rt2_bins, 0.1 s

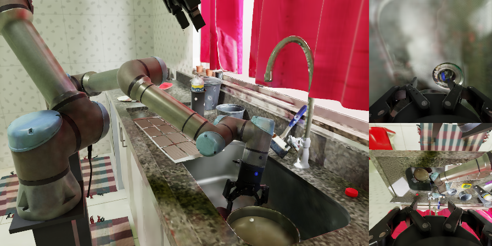R 374 -363 602, 50 0 -86, 0 100 0, 88. L 557 -355 22, -27 -16 -95, 95 -22 -23, 87. Camera 127 -974 602, 32 88 -34, 94 -34 0

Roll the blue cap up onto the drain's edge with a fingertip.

0 128 128 128 128 128 128 0 128 127 127 128 128 134 1
